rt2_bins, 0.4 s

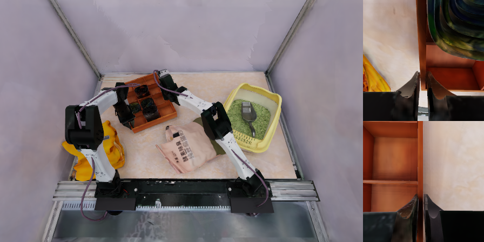R 547 94 52, 73 32 -60, 41 -91 1, 7. L 329 280 48, 2 0 -100, 40 -91 1, 7. Camera -117 -26 874, 50 3 -87, 0 -100 -4

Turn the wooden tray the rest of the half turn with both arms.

0 126 127 115 127 130 128 255 124 128 118 128 132 128 255
